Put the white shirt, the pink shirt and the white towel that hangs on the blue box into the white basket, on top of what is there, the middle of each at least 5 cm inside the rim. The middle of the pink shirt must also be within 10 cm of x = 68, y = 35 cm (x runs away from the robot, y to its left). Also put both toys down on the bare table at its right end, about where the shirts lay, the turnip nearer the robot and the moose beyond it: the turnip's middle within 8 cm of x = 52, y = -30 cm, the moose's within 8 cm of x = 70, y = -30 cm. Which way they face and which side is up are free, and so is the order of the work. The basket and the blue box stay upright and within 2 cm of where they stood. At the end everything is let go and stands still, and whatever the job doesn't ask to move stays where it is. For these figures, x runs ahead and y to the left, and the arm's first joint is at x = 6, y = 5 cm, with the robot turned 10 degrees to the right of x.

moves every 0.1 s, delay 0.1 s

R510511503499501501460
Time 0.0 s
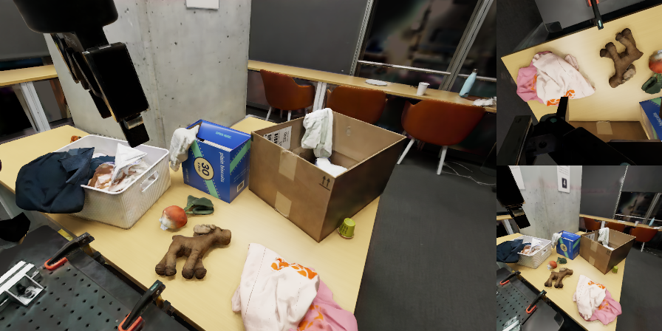C532 R464538322511598515433496574089e360468240

R521522506499501501460
R539541512498502502460
R553555516497503503460
R563566520495503503466
R568570522495502504476
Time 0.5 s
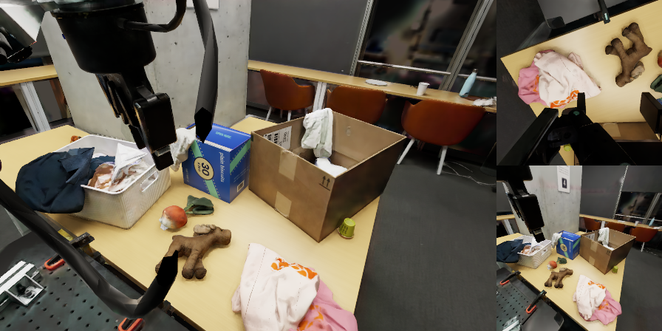C532 R473549324510598514436495576054e369464248

R572570525495502504485
R574569528495502504494
R576568529495502504500
R577569529495502504500
R578569529495502504500
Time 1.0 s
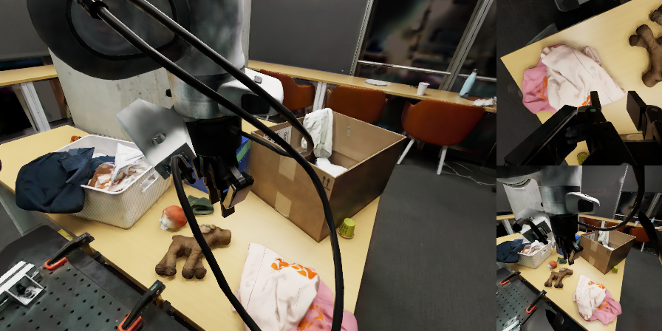C532 R495575330506600508440497580033e396460272

R578570529495502503500
R578570528496502503500
R578570527496502503500
R571562524497502503500
R562554523497502503500
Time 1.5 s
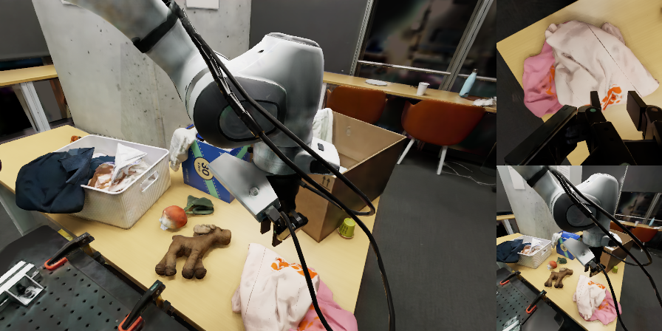C532 R519601338502600502444500583033e421474297

R542535518
R526517514
R514503511
R506495508
R503494506502500502500
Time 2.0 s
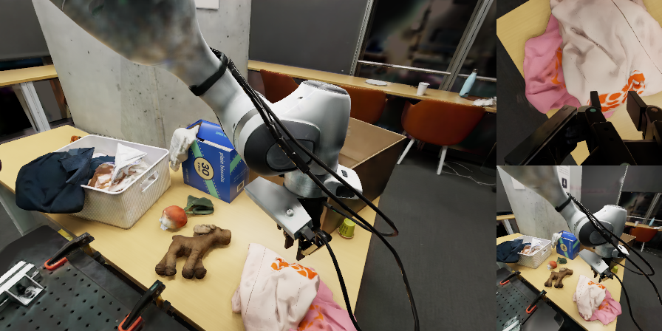C532 R531613341501600498445502583033e434487306

R501495505502500502500
R500497504
R500499502
hold
hold
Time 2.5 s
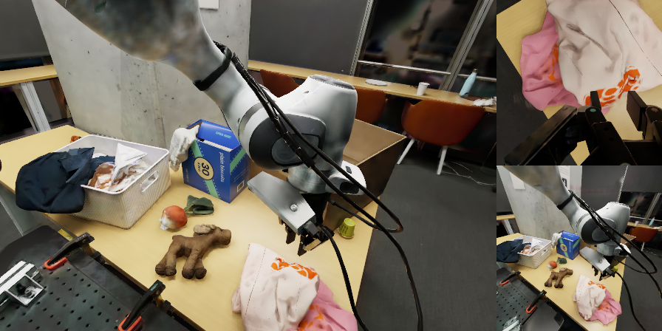C532 R532612343500600500445500584033e434487306

hold
hold
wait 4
R502513501
R503526502500498500500
R506547503
